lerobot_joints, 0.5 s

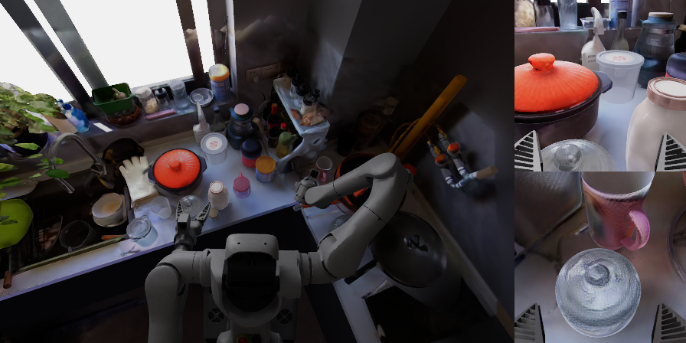R joints 76 -40 -164 -143 156 44 -49, 462 -277 74, 47 -23 -85, -44 -90 0, 113. L joints 128 -3 -8 -162 -6 18 -6, 337 259 155, 92 -1 -39, 0 -100 1, 119. Camera -156 4 1301, 50 -2 -86, 0 -100 2
{"right_j1.pos": 76.0, "right_j2.pos": -39.9, "right_j3.pos": -164.1, "right_j4.pos": -143.4, "right_j5.pos": 156.0, "right_j6.pos": 44.3, "right_j7.pos": -49.3, "right_grip.pos": 94, "left_j1.pos": 127.7, "left_j2.pos": -3.3, "left_j3.pos": -8.1, "left_j4.pos": -162.3, "left_j5.pos": -5.8, "left_j6.pos": 17.6, "left_j7.pos": -5.6, "left_grip.pos": 100}

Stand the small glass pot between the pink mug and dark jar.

{"right_j1.pos": 73.0, "right_j2.pos": -39.2, "right_j3.pos": -164.0, "right_j4.pos": -141.3, "right_j5.pos": 155.1, "right_j6.pos": 45.2, "right_j7.pos": -48.1, "right_grip.pos": 94, "left_j1.pos": 127.7, "left_j2.pos": -3.3, "left_j3.pos": -8.1, "left_j4.pos": -162.3, "left_j5.pos": -5.8, "left_j6.pos": 17.6, "left_j7.pos": -5.6, "left_grip.pos": 99}
